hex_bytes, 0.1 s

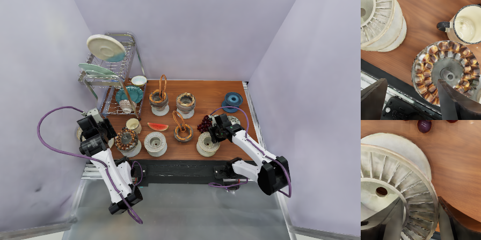R 229 875 371, -15 92 37, 93 1 36, 37. L -378 707 324, -35 70 62, 87 0 49, 57. Camera 961, 1 86 50, 100 -1 0

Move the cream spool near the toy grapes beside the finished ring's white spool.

8347F973D8067A27EDFFF800800800800800800537
